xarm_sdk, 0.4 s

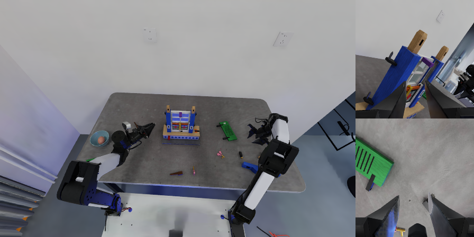R 404 -443 102, 17 24 -96, -67 -69 -29, 33. L 373 154 242, 70 -71 5, -62 -57 54, 22. Camera -105 -5 890, 64 3 -77, 5 -100 1
right.set_servo_cartesian([403.9, -443.4, 102.4, -163.4, 2.5, -43.3])
right.set_gripper_position(318)
left.set_servo_cartesian([372.8, 153.6, 242.1, 84.2, -57.4, 49.7])
left.set_gripper_position(213)

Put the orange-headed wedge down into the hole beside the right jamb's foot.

right.set_servo_cartesian([382.4, -509.4, 80.7, -173.3, 1.3, -47.6])
right.set_gripper_position(326)
left.set_servo_cartesian([364.4, 172.1, 242.5, 88.1, -66.5, 41.7])
left.set_gripper_position(223)
